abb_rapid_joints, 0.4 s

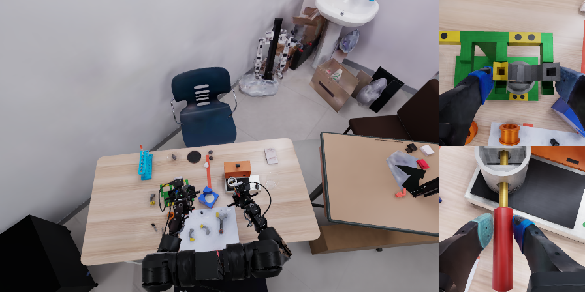R joints 7 26 -28 73 26 0 -24, 346 -146 57, 68 21 -70, 30 -95 0, 18. L joints -11 -10 20 86 -11 26 49, 379 130 127, 70 7 -71, 11 -99 1, 58. Camera -42 -37 1251, 50 -3 -87, -11 -99 -2
T_ROB_R: MoveAbsJ [7.4,25.5,-27.9,73.4,25.6,0.2,-23.5], vmax, fine, tool0;
T_ROB_R: g_MoveTo 17.8;
T_ROB_L: MoveAbsJ [-11.1,-9.7,19.9,86.4,-10.7,26.2,48.7], vmax, fine, tool0;
T_ROB_L: g_MoveTo 58.0;

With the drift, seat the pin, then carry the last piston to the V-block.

T_ROB_R: MoveAbsJ [7.5,25.5,-27.9,73.4,25.6,0.2,-23.5], vmax, fine, tool0;
T_ROB_R: g_MoveTo 0.0;
T_ROB_L: MoveAbsJ [-11.1,-9.7,19.9,86.4,-10.8,26.2,48.7], vmax, fine, tool0;
T_ROB_L: g_MoveTo 71.3;
